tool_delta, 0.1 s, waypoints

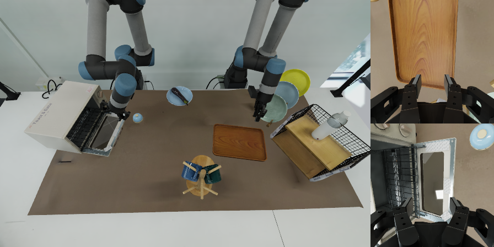R -357 701 510, -50 86 8, 85 50 -15, 60. L 407 744 550, -4 95 -32, 12 32 94, 38. Camera 901, 2 83 56, 100 -2 0

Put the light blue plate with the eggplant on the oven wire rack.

R501498496500500499501 L499500500500500500500
